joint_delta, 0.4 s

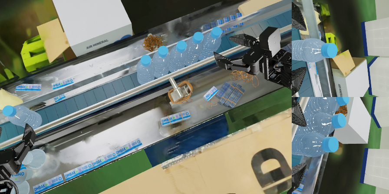R joints 17 -39 -29 -128 -40 56 18, 472 -382 209, 80 25 -54, 29 -96 0, 77. L joints 2 38 18 -127 38 64 -11, 520 330 214, 80 -25 -54, -30 -95 -1, 77. Camera 227 24 989, 24 -12 -96, -45 -89 0

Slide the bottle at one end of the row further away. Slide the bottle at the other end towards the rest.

R448496568547517479484489 L454495432562473462503489
